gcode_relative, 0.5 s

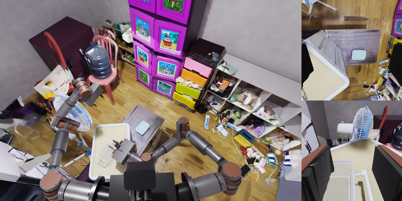R 283 208 446, 55 80 -21, 82 -57 0, 38. L 571 313 552, 20 -7 -98, 80 -57 20, 71. Camera -94 -34 1548, 54 -2 -84, -5 -100 0

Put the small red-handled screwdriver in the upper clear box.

T1 G91 G1 X4.2 Y-6.8 Z1.0 A-0.2 B0.5 C-0.5 S37.9
T2 G91 G1 X0.0 Y0.0 Z0.0 A0.0 B0.0 C0.0 S71.6
